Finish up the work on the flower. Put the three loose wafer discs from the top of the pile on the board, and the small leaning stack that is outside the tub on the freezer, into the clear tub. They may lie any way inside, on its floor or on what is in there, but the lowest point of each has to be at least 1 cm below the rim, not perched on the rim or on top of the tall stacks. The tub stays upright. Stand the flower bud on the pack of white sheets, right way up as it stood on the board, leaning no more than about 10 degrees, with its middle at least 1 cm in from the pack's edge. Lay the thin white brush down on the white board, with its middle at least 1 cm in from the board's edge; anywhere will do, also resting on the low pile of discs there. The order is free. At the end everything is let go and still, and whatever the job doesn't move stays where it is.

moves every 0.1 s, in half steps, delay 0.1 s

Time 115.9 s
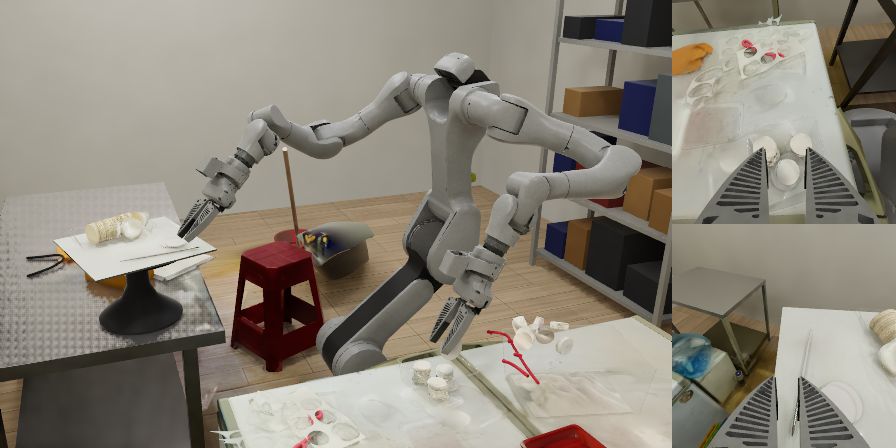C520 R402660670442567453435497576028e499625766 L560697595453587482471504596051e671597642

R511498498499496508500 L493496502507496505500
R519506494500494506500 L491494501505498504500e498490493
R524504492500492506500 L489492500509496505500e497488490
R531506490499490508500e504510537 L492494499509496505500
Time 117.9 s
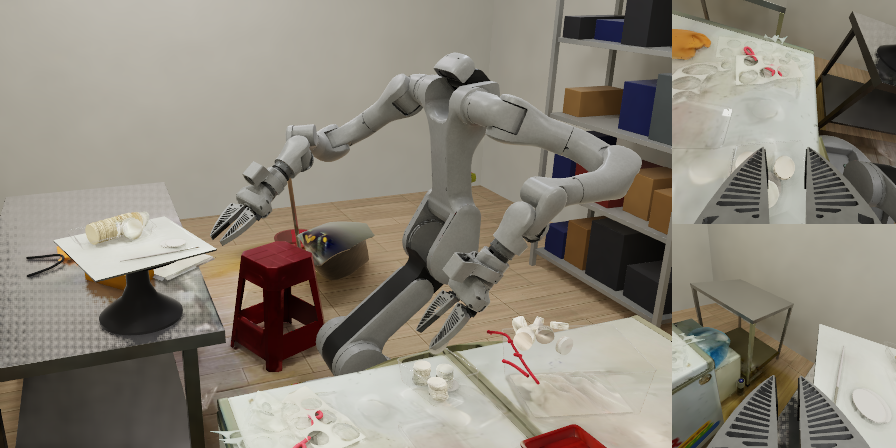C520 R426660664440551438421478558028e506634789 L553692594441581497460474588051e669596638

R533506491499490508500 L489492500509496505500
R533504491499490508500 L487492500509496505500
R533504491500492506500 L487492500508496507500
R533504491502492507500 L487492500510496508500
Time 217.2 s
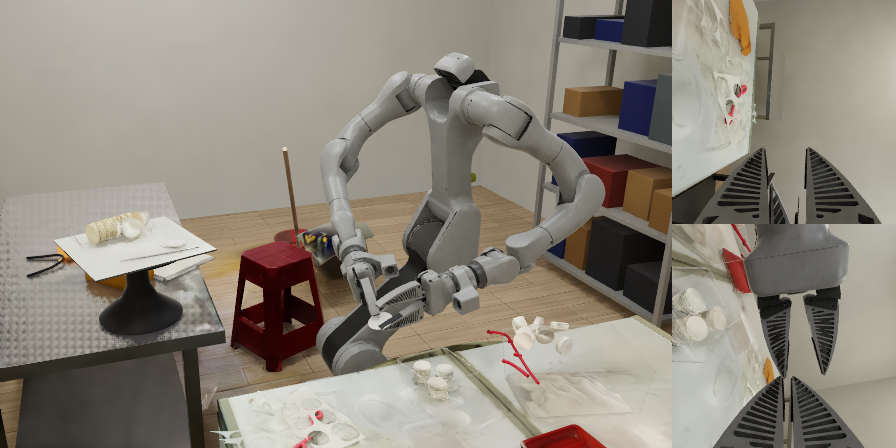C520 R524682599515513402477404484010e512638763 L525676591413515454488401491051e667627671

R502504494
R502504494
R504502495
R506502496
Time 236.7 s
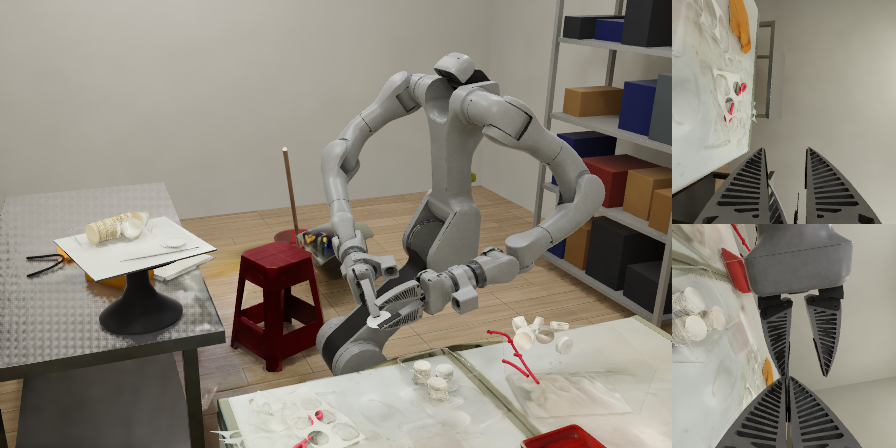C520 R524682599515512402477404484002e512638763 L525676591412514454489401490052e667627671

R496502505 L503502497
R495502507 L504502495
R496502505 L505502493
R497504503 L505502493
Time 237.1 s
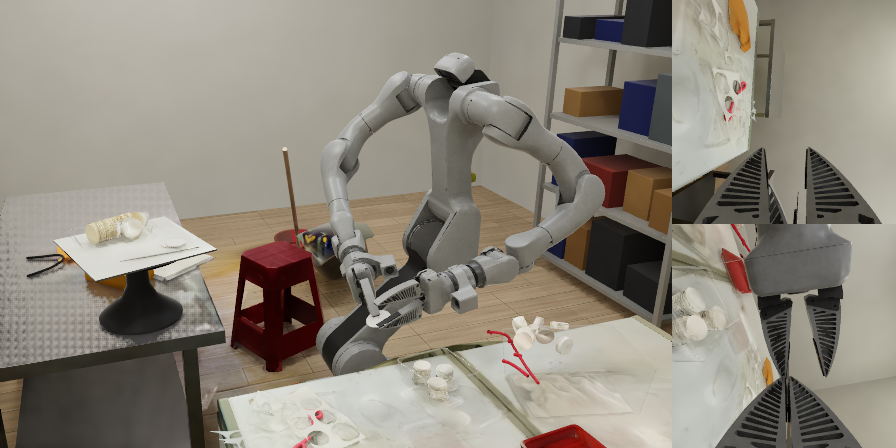C520 R524682600515512402477404484002e512638763 L524675592412514455489401490052e667627671

R497504503 L505502491
R497504503 L505502491
R497504501 L505502491
R499504502 L507502492
R499504502 L507502492
R497504501 L505504491
R497504501 L505504491
R497504501 L507502492
R499504502 L507502492
R499504502 L505504491
R499504502 L505504491
R497504501 L507502492
R497504501 L507502492
R499504502 L507504492
R499504502 L505504491
R497504501 L505502491
R497504501 L507502492
R499504502 L507504492
R499504502 L507504492
R497504501 L505502491
R497504501 L505502491
R499504502 L507504492
R499504502 L507504492
R497504501 L505502491
R497504501 L505502493
R499504502 L506502494
R499504502 L507502492
R497504501 L505502491
R497504501 L505504491
R499504502 L506504494
R499504502 L506502494
R497504501 L505502491
R497504501 L505502491
R499504502 L506504494
R499504502 L506504494
R497504501 L505502491
R497504501 L505502491
R499504502 L506504494
R499504502 L506502494
R497504501 L505502491
R497504501 L505502491
R497504501 L506502494
R497504501 L506502494
R499504502 L505502491
R499504502 L505502491
R497504501 L506504494
R497504501 L506504494
R497504501 L507502492
R499504502 L505502491
R499504502 L505504493
R497504501 L506504494
R497504501 L507502492
R497504501 L505502491
R497504501 L505504493
R499504502 L506504494
R499504502 L506502494
R497504501 L505502491
R497504501 L505504493
R497504501 L506504494
R497504501 L507502492
R497504501 L505502493
R497504501 L505502493
R497504501 L507502492
R497504501 L506504494
R497504501 L505504493
R497504501 L505502493
R497504501 L506502494
R497504501 L506502494
R497504501 L505504493
R497504501 L505502493
R497504501 L506502494
R497504501 L506504494
R497504501 L505504493
R497504501 L505502493
R497504501 L506502494
R497504501 L506502494
R497504501 L505502493
R497504501 L505502493
R497504501 L506504494
R497504501 L506504494
R497504501 L505502493
R497504501 L505502493
R497504501 L506502494
R497504501 L506502494
R497504501 L505502493
R497504501 L505502493
R497504501 L506504494
R497504501 L506502494
R497504501 L505502493
R497504501 L505502493
R497504501 L506502494
R497504501 L506502494
R497504501 L505504493
R497504501 L505502493
R497504501 L506502494
R497504501 L506502494
R497504501 L505504493
R497504501 L505502493
R497504501 L506502494
R497504501 L506502494
R497504501 L505502493
R497504501 L505502493
R497504501 L506502494
R497504501 L506502494
R497504501 L505502493
R497504501 L505502493
R497504501 L506502494
R497504501 L506502494
R497504501 L505502493
R497504501 L505502493
R497504501 L506502494
R497504501 L506502494
R497504501 L505502493
R497504501 L505502493
R497504501 L506502494
R497504501 L506502494
R497504501 L505502493
R497504501 L505502493
R497504501 L506502494
R497504501 L506502494
R497504501 L505502493
R497504501 L505502493
R497504501 L506502494
R497504501 L506502494
R497504501 L505502493
R497504501 L505502493
R497504501 L506502494
R497504501 L506502494
R497504501 L505502493
R497504501 L505502493
R497504501 L506502494
R497504501 L506502494
R497504501 L505502493
R497504501 L505502493
R497504501 L506502494
R497504501 L506502494
R497504501 L505502493
R497504501 L505502493
R497504501 L506502494
R497504501 L506502494
R497504501 L505502493
R497504501 L505502493
R497504501 L506502494
R497504501 L506502494
R497504501 L505502493
R497504501 L505502493
R497504501 L506502494
R497504501 L505502493
R497504501 L505502493
R497504501 L506502494
R497504501 L506502494
R497504501 L505502493
R497504501 L505502493
R497504501 L505502493
R497504501 L506502494
R497504501 L506502494
R497504501 L505502493
R497504501 L505502493
R497504501 L505502493
R497504501 L505502493
R497504501 L506502494
R497504501 L506502494
R497504501 L505502493
R500504500 L505502493
R500504500 L505502493
R500504500 L505502493
R501504498 L506502494
R501504498 L505502493
R501504498 L504502495
R500504500 L504502495
R500504500 L504502495
R500504500 L504502495
R500504500 L504502495
R500504500 L504502495
R500504500 L504502495
R500504500 L504502495
R499504502 L504502495
R499504502 L504502495
R499504502 L504502495
R499504502 L504502495
R499504502 L504502495
R499504502 L504502495
R499504502 L504502495
R499504502 L504502495
R499504502 L504502495
R499504502 L504502495
R499504502 L504502495
R499504502 L504502495
R499504502 L504502495
R499504502 L504502495
R499506502 L504502495
R499506502 L504502495
R499504502 L504502495
R499504502 L504502495
R499504502 L504502495
R499504502 L504502495
R499504502 L504502495
R499504502 L504502495
R499504502 L504502495
R499506502 L504502495
R499506502 L504502495
R499504502 L504502495
R499504502 L504502495
R499504502 L504502495
R499506502 L504502495
R499506502 L504502495
R499504502 L504502495
R499504504 L504502495
R499504504 L504502495
R499506502 L504502495
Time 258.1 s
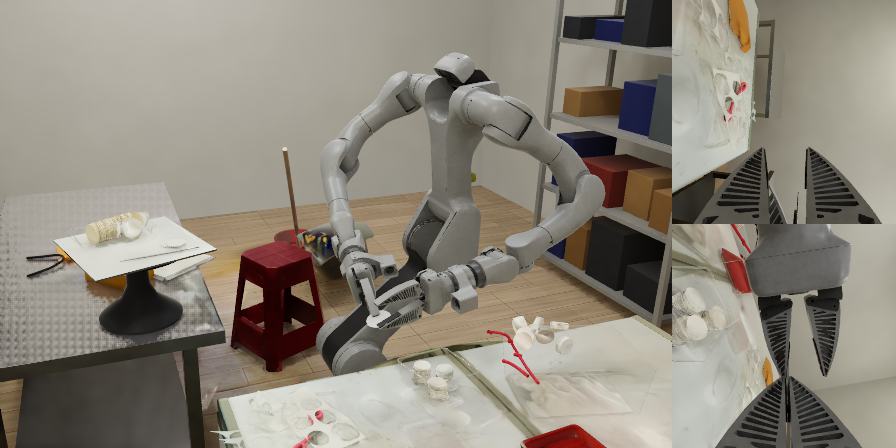C520 R524682600515512402477404484002e512638763 L524675592412514455489401490052e667627671

R499506502 L504502495
R499504502 L505502493
R499504502 L505502493
R499506502 L504502495
R499506502 L504502495
R499504502 L505502493
R499504502 L505502493
R499506502 L504502495
R499506502 L504502495
R499504502 L505502493
R499504502 L505502493
R499506502 L504502495
R499506502 L504502495
R499504502 L505502493
R499504502 L505502493
R499506502 L504502495
R499506502 L504502495
R499504502 L505502493
R499504502 L505502493
R499506502 L504502495
R499506502 L504502495
R499504502 L505502493
R499504502 L505502493
R499506502 L504502495
R499506502 L504502495
R499504502 L505502493
R499504502 L505502493
R500506500 L504502495
R500506500 L504502495
R500504500 L504502495
R500504500 L504502495
R500504500 L504502495
R500504500 L504502495
R500506500 L504502495
R500506500 L504502495
R499504502 L504502495
R499504502 L503502497
R499504502 L503502497
R499504502 L504502495
R499504502 L504502495
R499506502 L503502497
R499506502 L503502497
R499504502 L504502495
R499504502 L504502495
R499504502 L503502497
R499504502 L504502495
R499506502 L504502495
R499506502 L504502495
R499504502 L504502495
R499504502 L504502495
R499506502 L504502495
R499506502 L504502495
R499504502 L504502495
R499504502 L504502495
R499506502 L504502495
R499506502 L504502495
R499504502 L504502495
R499504504 L504502495
R499506504 L504502495
R499506502 L504502495
R499504502 L504502495
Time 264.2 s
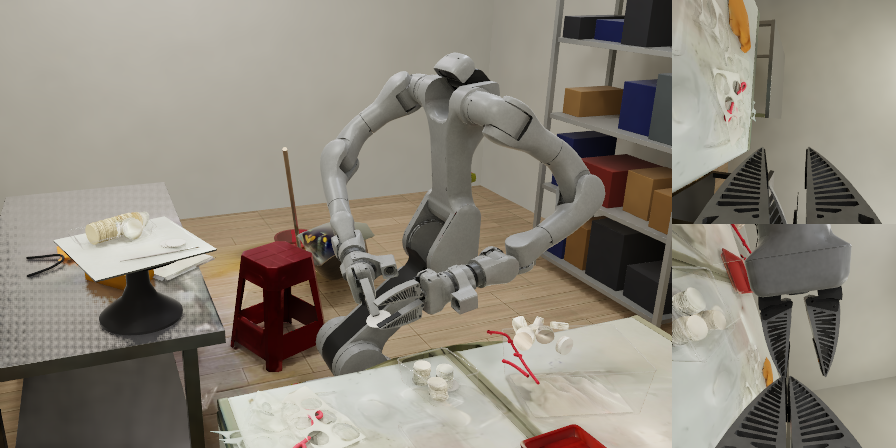C520 R524682600515512402477404485002e512638763 L524675592412514455489401490052e667627671

R499504502 L504502495
R499506502 L504502495
R499506502 L504502495
R499506502 L504502495
R499504502 L504502495
R499504502 L504502495
R499506502 L504502495
R499506502 L504502495
R499506502 L504502495
R499506502 L504502495
R499506502 L504502495
R499506502 L504502495
R499504504 L504502495
R499504504 L504502495
R499506502 L504502495
R499506502 L506504494
R499506502 L506504494
R499506502 L505504493
R499506502 L505504493
R499506502 L506504494
R499506502 L506502494
R499506502 L505502493
R499506502 L505504493
R499506502 L506504494
R499506502 L506502494
R499506502 L505502493
R499506502 L505504493
R499506502 L506504494
R499506502 L506502494
R499506502 L505502493
R499506502 L505504493
R499506502 L506504494
R499506502 L506502494
R499506502 L505502493
R499506502 L505504493
R499506502 L506504494
R499506502 L506502494
R499506502501502496498 L505502493
R499506502500502494498 L505502493
R499506502497502497498 L506504494
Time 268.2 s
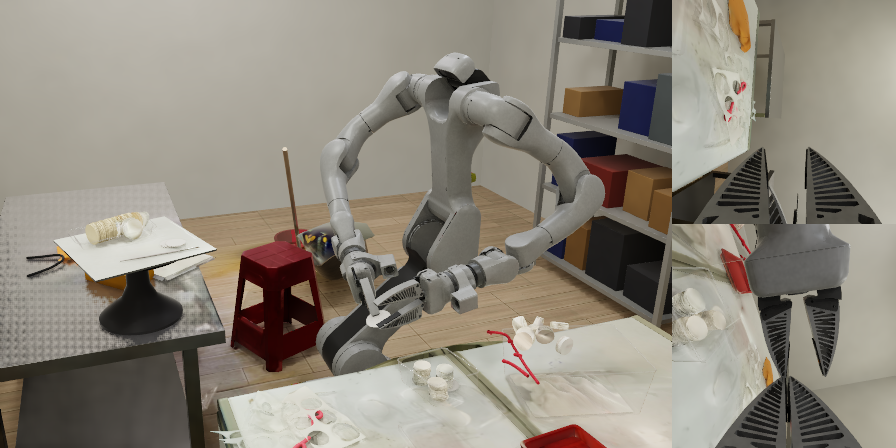C520 R524682600514512402475404485002e512638763 L524676592412514455489401490052e667627671

R499506502496502501498 L505502493
R499506502499500504498 L505502493
R499506502502500507498 L505502493
R499506502504498506498 L505502493
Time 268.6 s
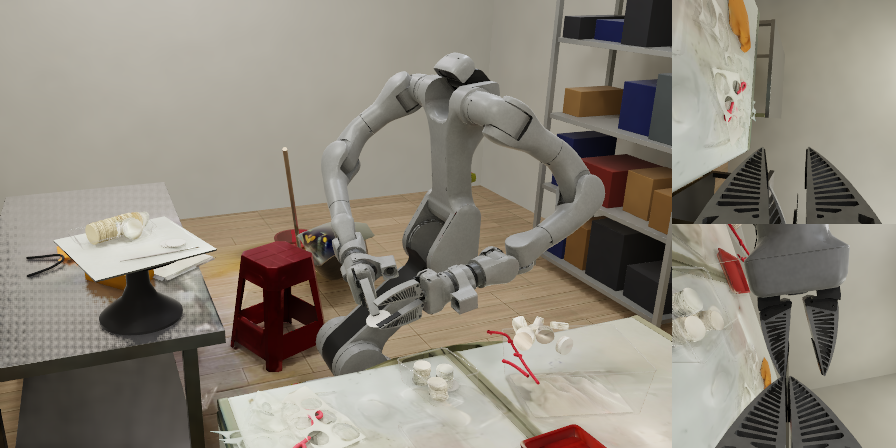C520 R524682600514510402477404487003e512638763 L524675592412514455489401490052e667627671

R497506501505498504498 L505502493
R497504501506498502498 L504502495
R497504501507500498498 L504502495
R497504501506500496498 L504502495
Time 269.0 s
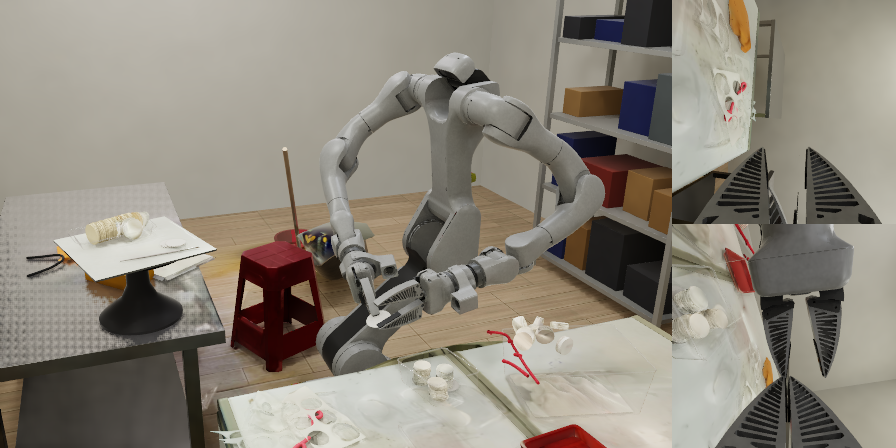C520 R524682600515514402479404483002e511637763 L525676592412515455489401490052e667627671

R497504501504500495498 L504502495
R497504501500502494498 L504502495
R497504501498502493498 L504502495
R497504501498502495498 L505502493
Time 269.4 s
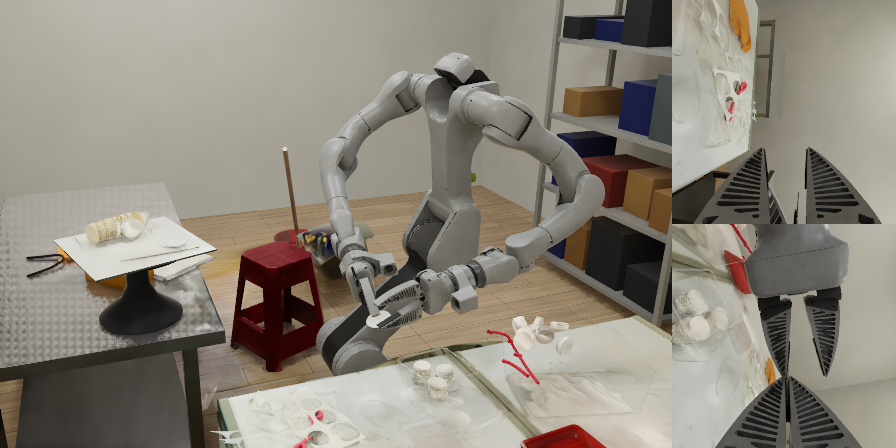C520 R524682601515514402475405483002e511637764 L524676592412515455489401490052e667627671

R497506501496502499499 L505500493
R497504501496502501499 L505500493
R497506501495502502499 L505500493
R497506501498502506498 L505502493
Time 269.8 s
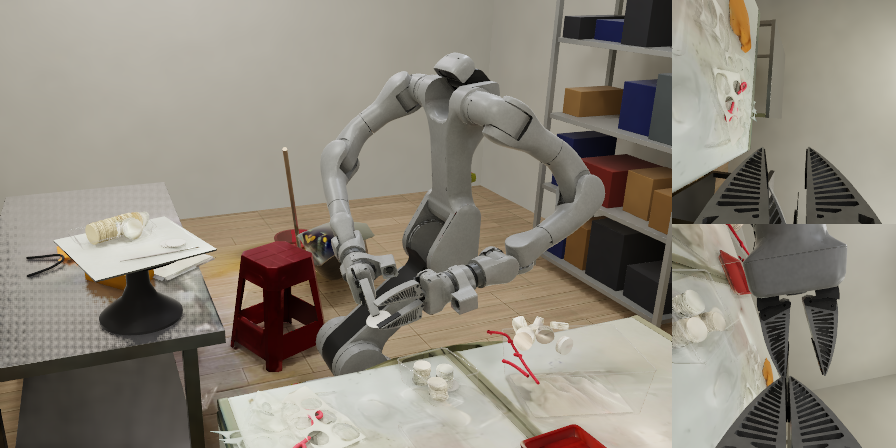C520 R524682601515510402475404486002e512638763 L524676592412514455489401490052e667627671

R497506501500500506498 L504502495
R497504501504500506498 L504502495
R497504501505498504498 L504500495
R497502501506498500498 L504500495
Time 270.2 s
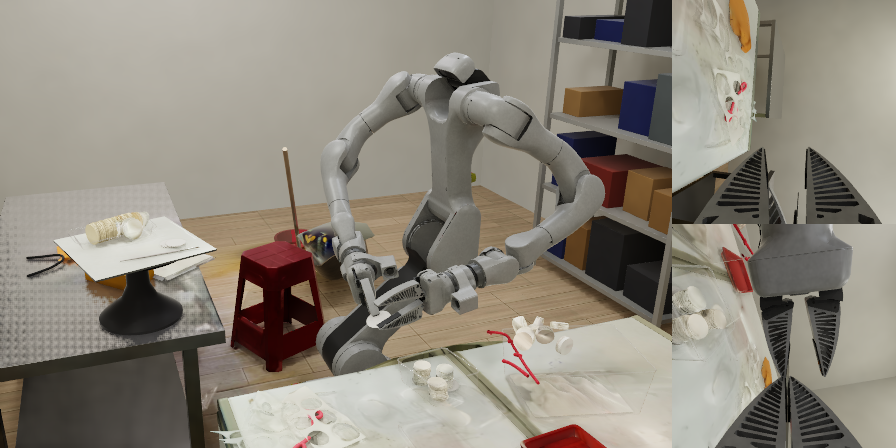C520 R524682600515512402479403485003e512638764 L525676592412515454489401490052e667627671

R497502501507500498498 L504502495
R497502501505500498498 L504500495
R497502501504502495498 L504500495
R497504501500502494498 L504500495
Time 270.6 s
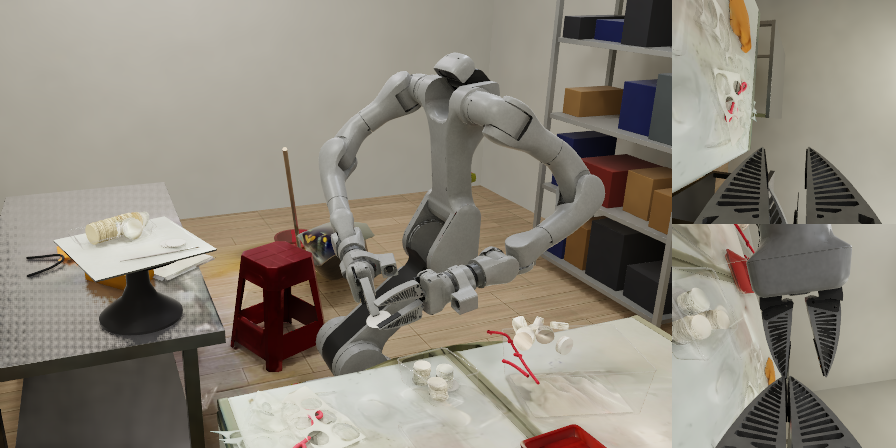C520 R524682601515515402477404482002e511637764 L525676592412515455489401490052e667627671

R497504501498502493498 L504500495
R497504501496502494498 L504502495
R497506501494502498499 L504500495
R497506501496502501499 L504500495
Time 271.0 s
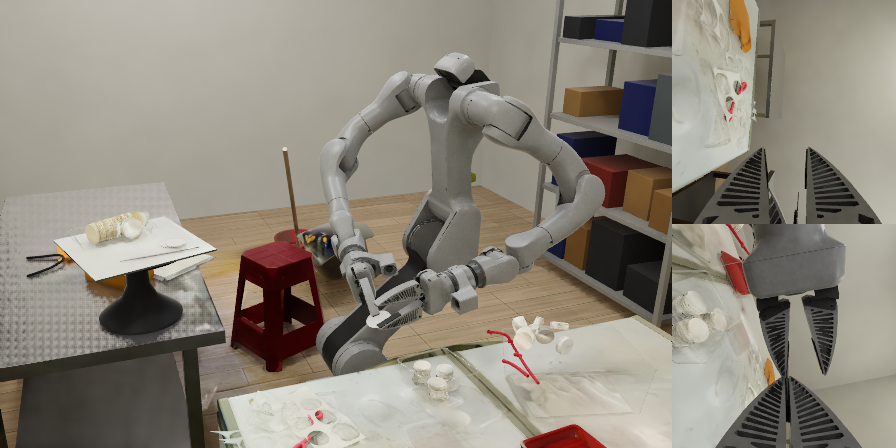C520 R524682601515512402474405485002e512638764 L525676592412515455489401490052e667627671

R498506499497502503499 L504500495
R498506499498500506498 L504502495
R497506501500500506498 L504502495
R497504501504500506498 L504502495
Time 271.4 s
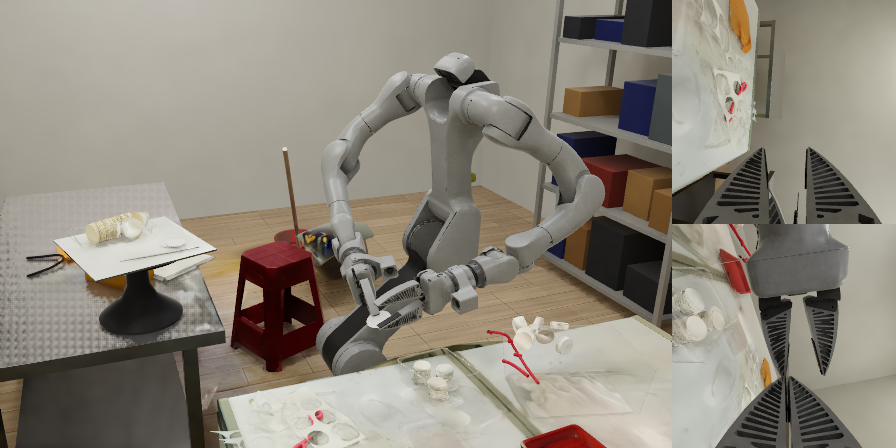C520 R524682601515510402477404487003e512638763 L525676591412515454489401490052e667627671

R496504501507500505498 L504500495
R496504501506500502498 L504500495
R496502501507500498498 L504500495
R496502501506500496498 L503500497
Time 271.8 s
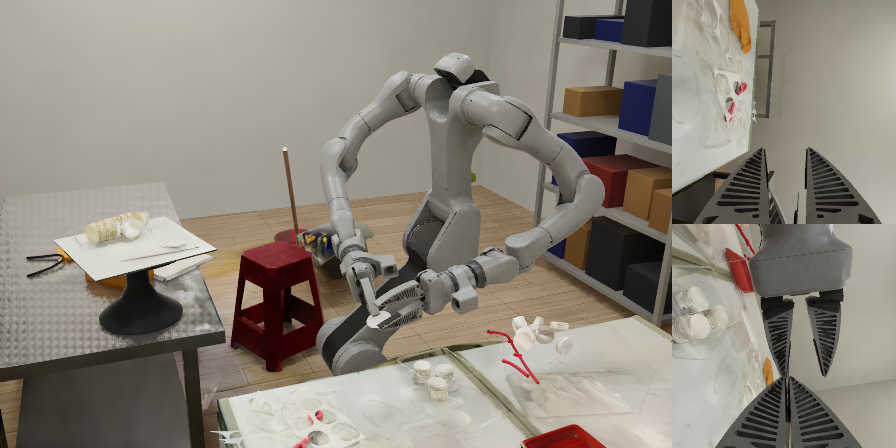C520 R524682601515514402478404483002e511637764 L525676591412515454489401490052e667627671

R496502501504500495498 L503500497
R496504501500502494498 L504500495
R496504501498502495498 L504500495
R496504501495504496499 L504500495
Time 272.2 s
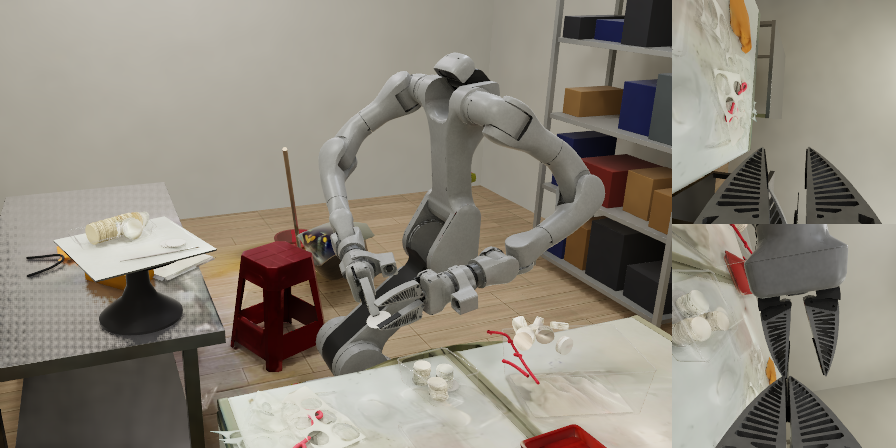C520 R524682601515514402476405483002e511637764 L525676591412515454489401490052e667627671

R496504501494504498499 L504500495
R497506501 L504500495
R497506501497502503498 L504500495
R496506501498500506498 L504500495
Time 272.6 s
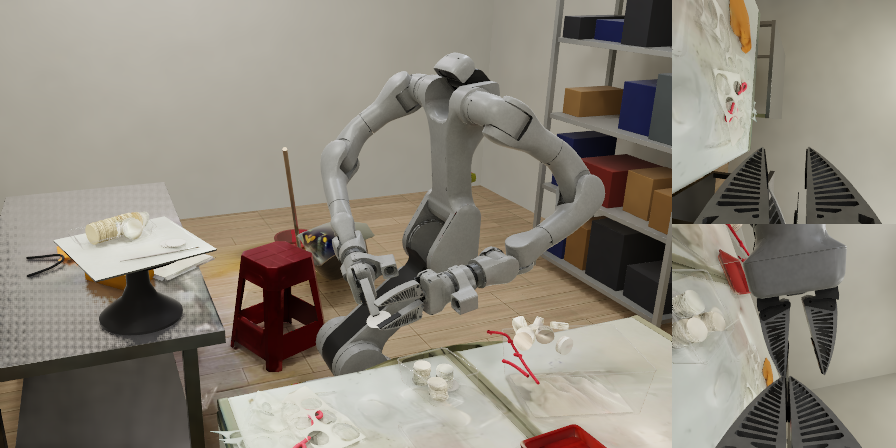C520 R524682601514511402475404486002e512638764 L525676591412514454489401490052e667627671

R496506501500500506498 L504502495
R496506501504500506498 L503502497
R496504501505498504498 L503502497
R496504501506498502498 L503500497
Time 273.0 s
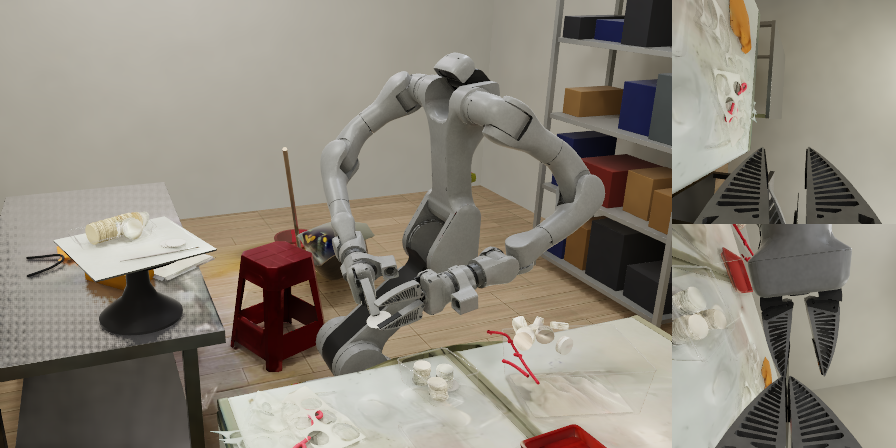C520 R524682601515512402479403485003e511638764 L525676591412515454489401490052e667627671

R495504502507500498498 L503500497
R495504502506502496498 L503500497
R496502501504502495498 L503500497
R496504501500502494498 L504500495
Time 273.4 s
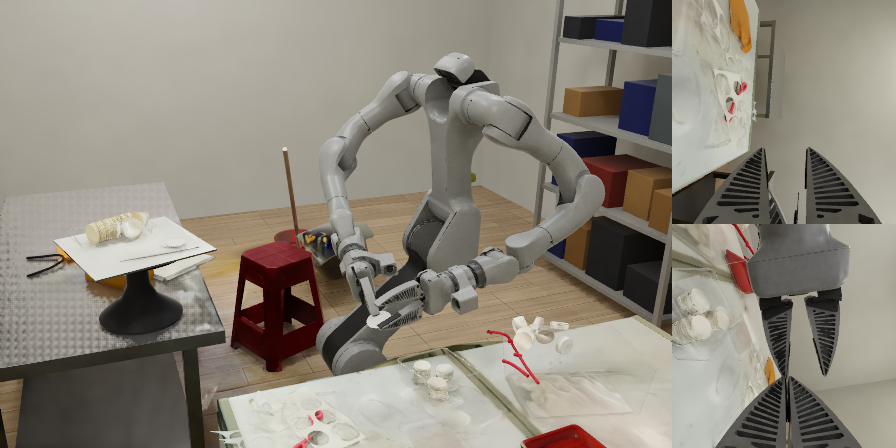C520 R524682601515515402477404482002e510637764 L525676591412515454489401490052e667627671

R496504501498502493498 L504500495
R496504501498502499499 L504500495
R496504501499502504499 L504500495
R496504501 L504500495
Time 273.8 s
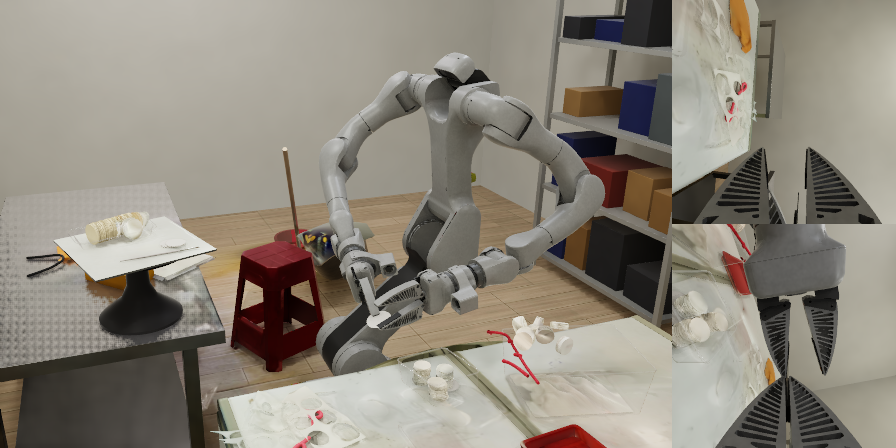C520 R524682601515513402476404483002e511637764 L525676591412515454489401490052e667627671

R496504501 L504500495
R496504501 L504502495
R496504501 L504502495
R496506501 L504500495
R496506501 L504502495
R496504501 L504502495
R496504501 L504502495
R496506501 L504502495
R496506501 L503502497
R496504501 L503502497
R496504501 L504502495
R496506501 L504502495
R496506499 L504502495
R497506497 L503502497
R497506497500500500514 L503502497
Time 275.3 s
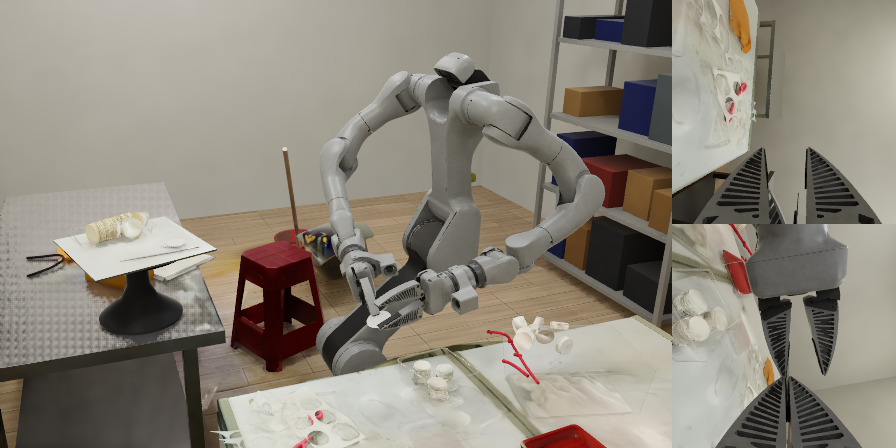C520 R524682601515513402476404484002e511637764 L525676591412514454489401490052e667627671

R496506499500500500508
R496506501500502500505
L497502508
R503498499 L497502508
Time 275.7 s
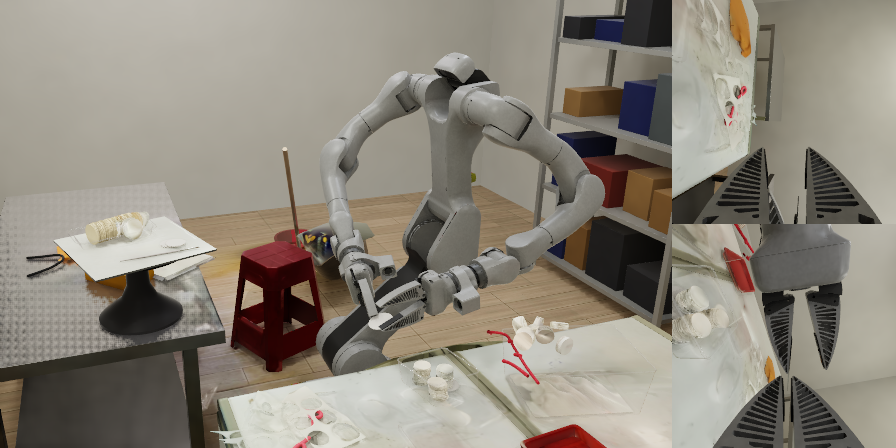C520 R523683601514513402476404484010e511638763 L526676590413514453489401491052e667627671

L497502508
R502498494 L498500506
R503498492 L499500504
R501500492
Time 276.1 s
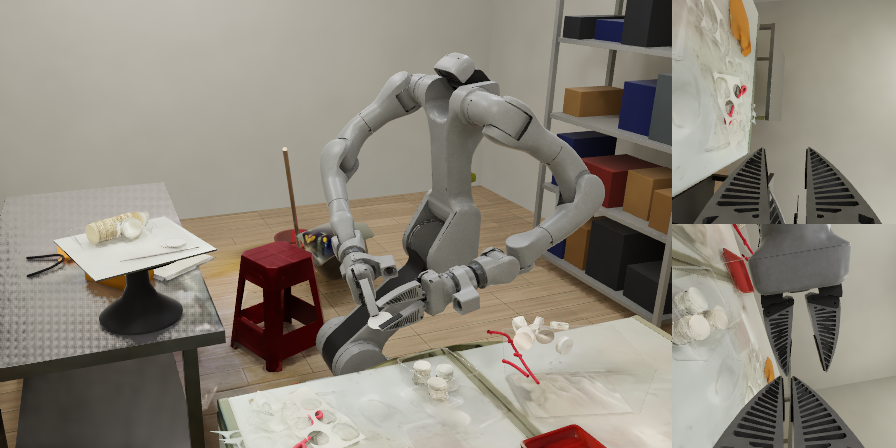C520 R524683600515513402476404484010e512638763 L525676590413514453489401490052e667627671

R498502493
R498500495
R498500495
R498500493
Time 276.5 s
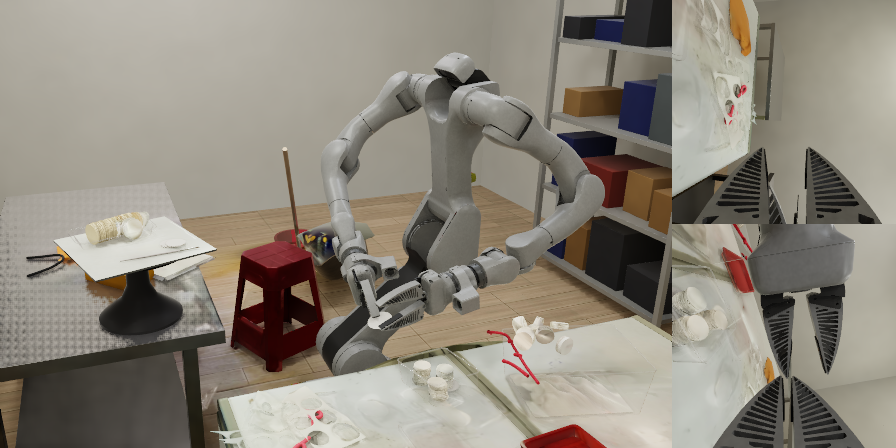C520 R524683599514513402477404484010e512638762 L525676590413514453489401490052e667627671

R498500493
R500498494
R500498494
R500498494
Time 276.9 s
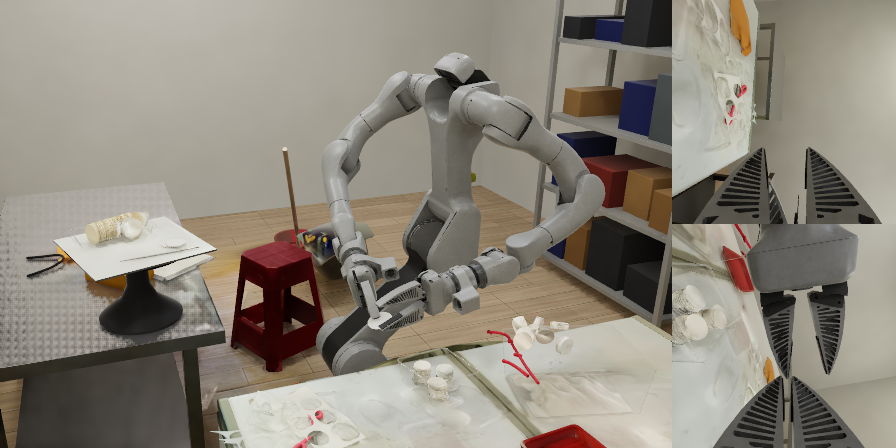C520 R524683598514513402477404484010e513638761 L525676590413514454489401491052e667627671

R500498494
R500498494
R500498494
R499498496
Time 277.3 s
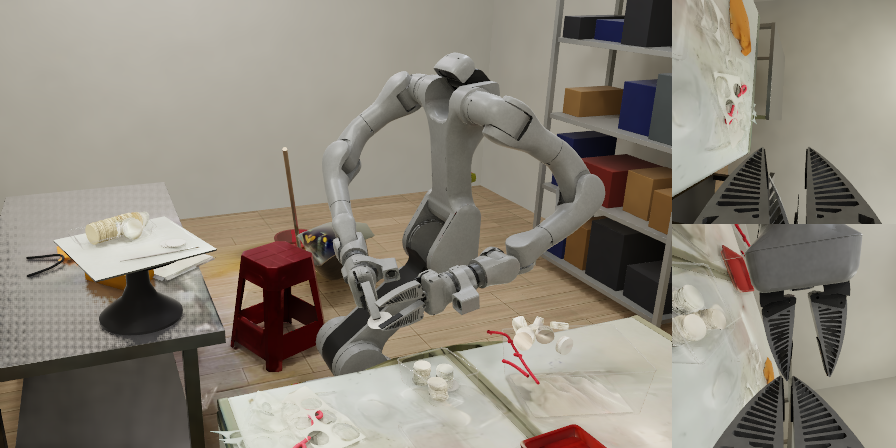C520 R525683597514513402477404484010e513638760 L525676590413515454489401491052e667627671

R499498497501500498490
R498498499501500498490
hold
hold
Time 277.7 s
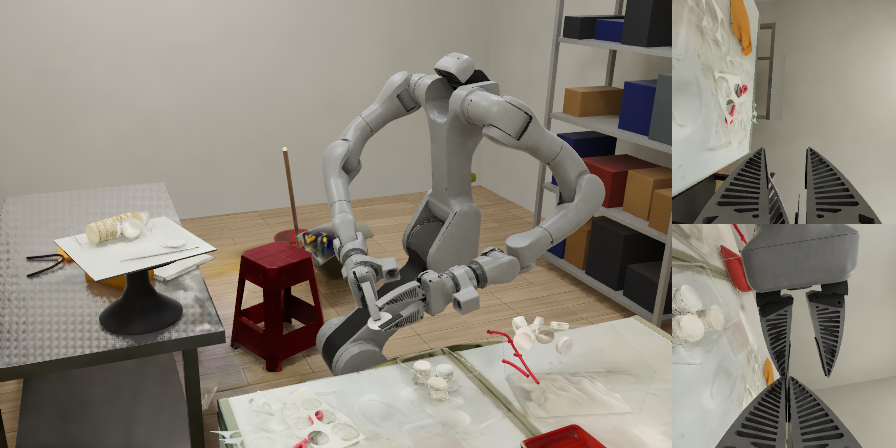C520 R525683597514513402476404484003e513638760 L525676591413515454488401490052e667627671

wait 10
R499500504
hold
R499500504
R499500504
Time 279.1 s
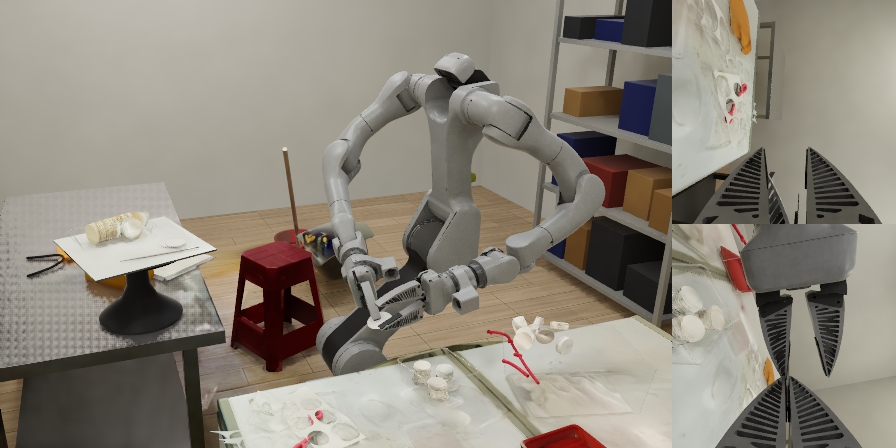C520 R524683597515513402476404484002e513638760 L525676591412515454488401490053e667627671

hold
R501500504 L501500496
R501500504 L502502494
L503502492
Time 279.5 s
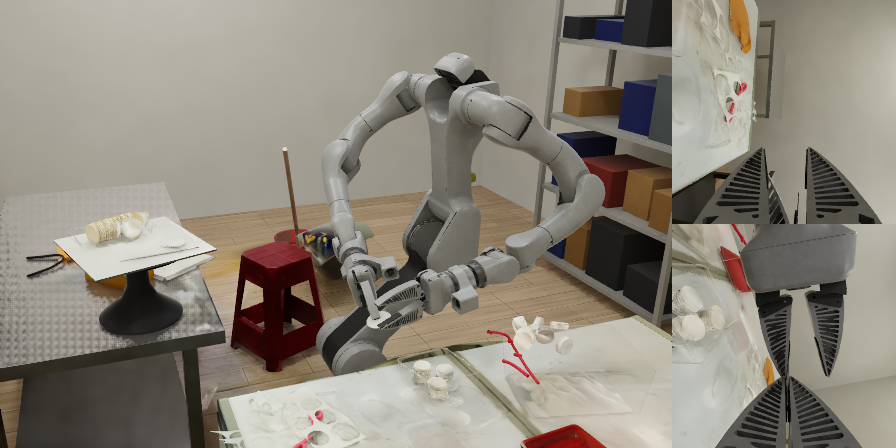C520 R524683598514513402476404484002e513638761 L525676592412514454489401490053e667627671

R501500504 L505502493
R502500507 L505502493
R501500504 L505502491
L506502489
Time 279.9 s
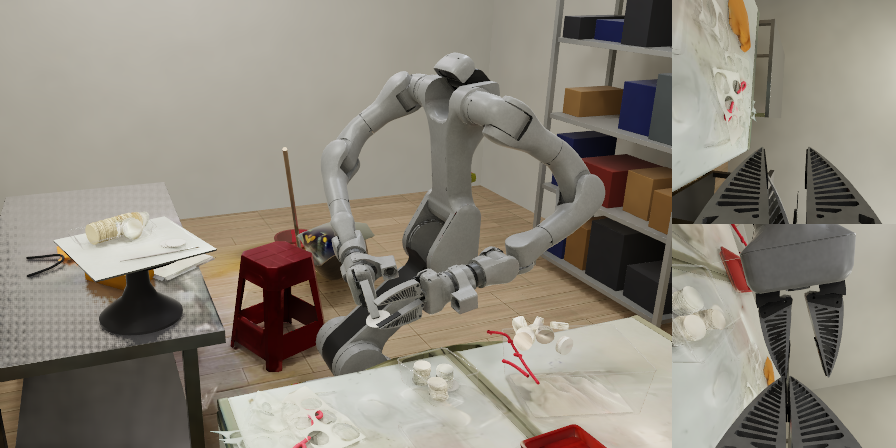C520 R524683599514513402476404484002e512638762 L524676592412514455489401490052e667627671

L506502489
L506502489
L506502489
L506502489
L506502489
L506502489
L505502491
L505502491
L505502491
L505502491
L505502491
L505502491
L505502491
L505502491
L505502491
L505502491
L505502491
L505502493
L505502493
L505502493
L505502493
L505502493
L505502493
L505502493
L505502493
L505502493
L505502493
L505502493
L505502493
L504502495
L504502495
L504502495
L504502495
L504502495
L502502494
L502502494
L504502495
L504502495
L502502494
L502502494
L504502495
L504502495
L502502494
L501502496
L503502497
L503502497
L502502494
L501502496
L503502497
L503502497
L501502496
L501502496
L501502496
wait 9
R501502503
R501502503
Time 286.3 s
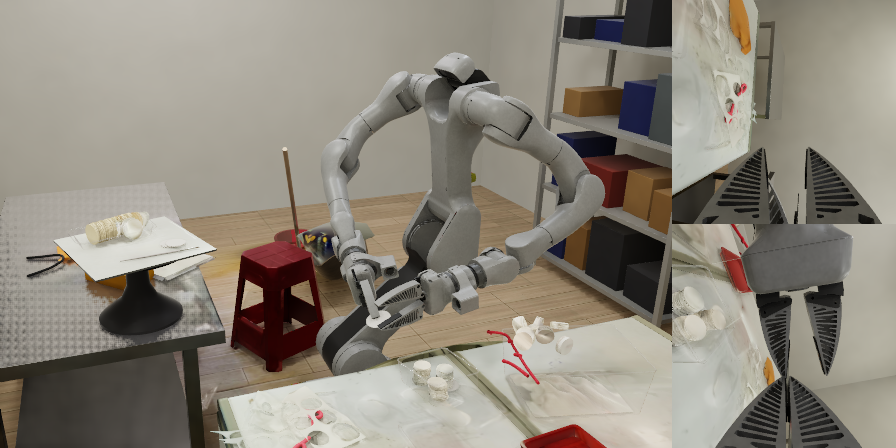C520 R524683599514513402476404484002e512638762 L525676591412514454489401491052e667627671

R502500505
R502500505
R502502505
R502502505 L503502497
R502502507 L503502497
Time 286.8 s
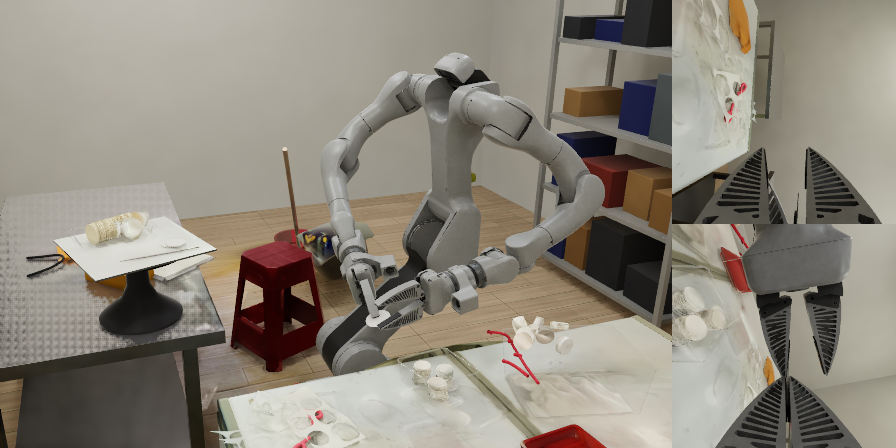C520 R524682599514513402476404484002e512638762 L525676591412514454489401491052e667627671

R502502507 L504502495
R502502505 L504502495
R503502503 L505502493
R504502501 L505502493
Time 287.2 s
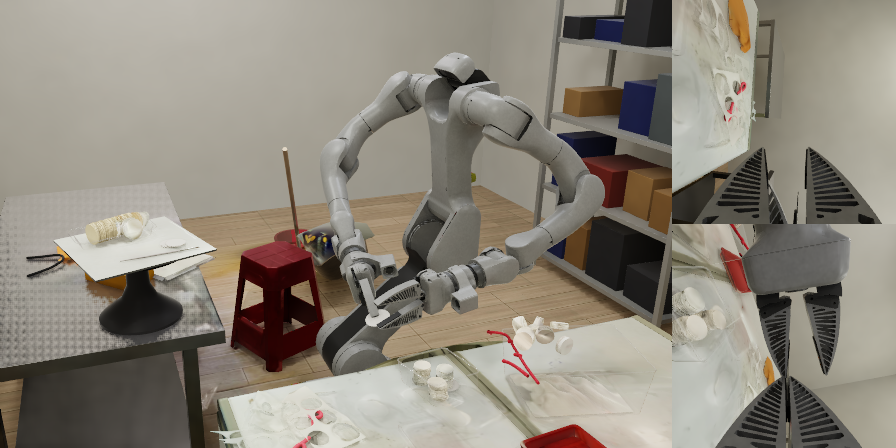C520 R524682600514513402476404484002e512638763 L525676591412514454489401491052e667627671

R504502501 L504502495
L504502495
L504502495
L504502495
L504502495
L504502495
L503502497
L503502497
L503502497
L503502497
L503502497
L503502497
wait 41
R501500503
R501500504
R500502506
R502502507
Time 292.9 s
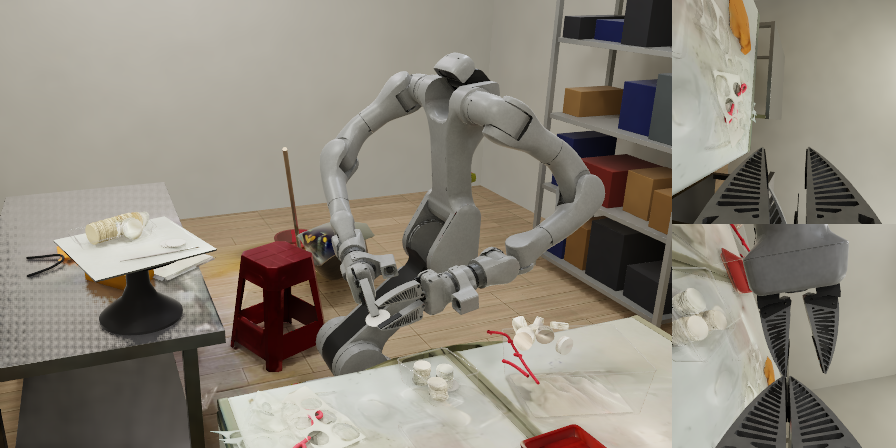C520 R524682600514513402476404484002e511638763 L525676591412514454489401491052e667627671

R502500507
R502500505 L503502497
R502502505 L504502495
R504502508 L505502493
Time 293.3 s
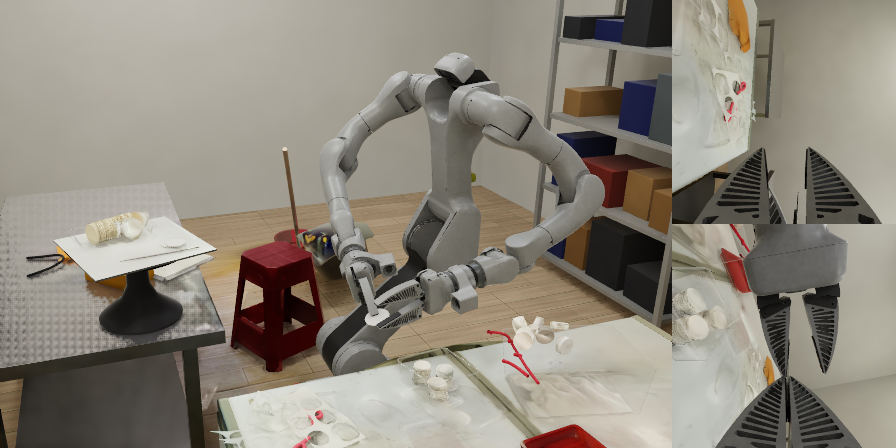C520 R523682601514513402476404484002e511637764 L524675592412514455489401491052e667627671

R504502506 L505504493
R505504504 L505504491
R505504504 L508504490
R505504504 L507504492
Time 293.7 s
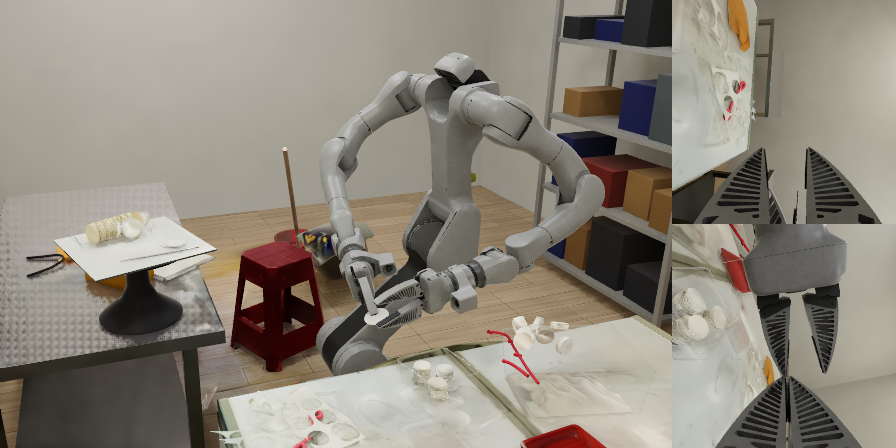C520 R523682601514513402476404484002e511637764 L524675592412514455489401491052e667627671

R505504504 L507504492
R505504504 L508504490
R505504504 L506504489
R505504504 L505504491
R505504504 L507504492
R505504504 L508504490
R506504502 L508504490
R506504502 L507504492
R505504504 L507504492
R505504504 L506504489
R505504504 L506504489
R506504502 L507504492
R506504502 L507504492
R505504504 L508504490
R505504504 L506504489
R506504502 L505504491
R506504502 L507504492
R505504504 L508504490
R505504504 L508504490
R506504502 L505504491
R506504502 L505504491
R505504504 L508504490
R505504504 L508504490
R506504502 L505504491
R506504502 L505504491
R505504504 L507504492
R505504504 L507504492
R506504502 L506504489
R506504502 L506504489
R505504504 L507504492
R505504504 L507504492
R506504502 L505504491
R506504502 L505504491
R505504504 L507504492
R505504504 L507504492
R506504502 L505504491
R506504502 L505504491
R505504504 L507504492
R505504504 L507504492
R506504502 L505504491
R506504502 L505504491
R505504504 L507504492
R505504504 L507504492
R506504502 L505504491
R506504502 L505504491
R505504504 L507504492
R505504504 L507504492
R506504502 L505504491
R506504502 L505504491
R505504504 L507504492
R505504504 L507504492
R506504502 L505504491
R506504502 L505504491
R505504504 L507504492
R505504504 L507504492
R506504502 L505504491
R506504502 L505504491
R505504504 L507504492
R505504504 L507504492
R506504502 L505504491
R506504502 L505504491
R504504501 L507504492
R504504499 L507504492
R505504498 L505504491
R506504496 L505504491
R506504496 L505504493
R503504499 L504504495
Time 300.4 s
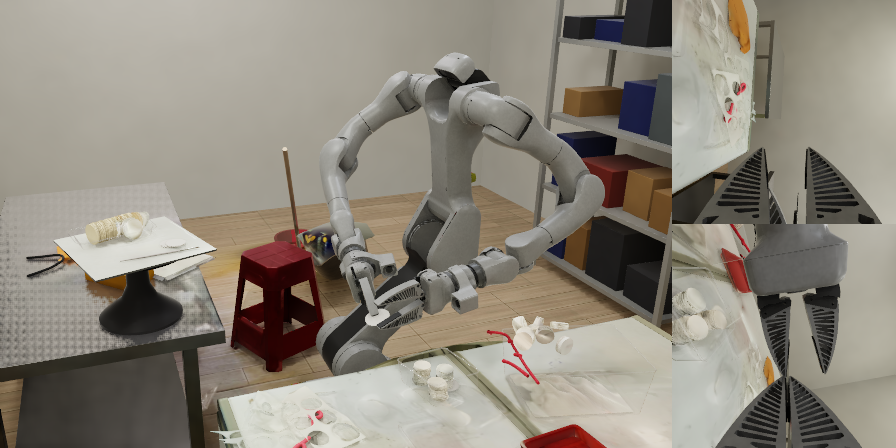C520 R524682600514513402476404484002e511637764 L525675591412514454489401491052e667627671

R502504501499500502514 L503502499
R502504501499500502508
R502504501499500502505
L498502506
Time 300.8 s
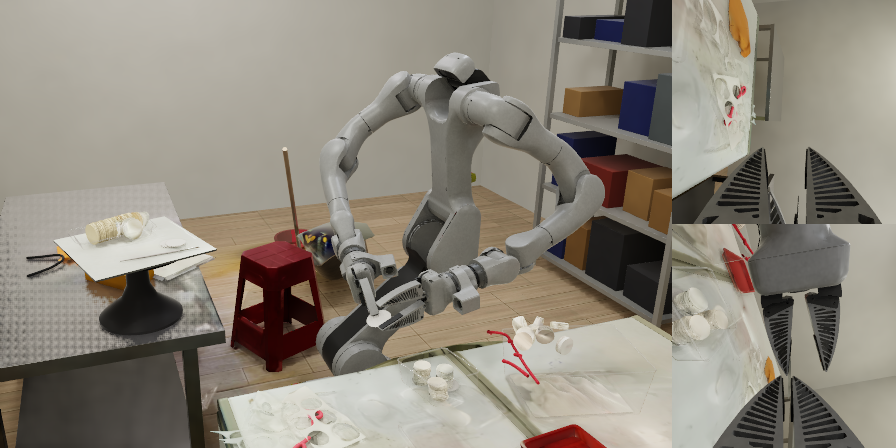C520 R524683600514513402477404483010e511637763 L526675590413514453489401491052e667627671

L498502506
L498502506
R501500498 L499502504
R503500499
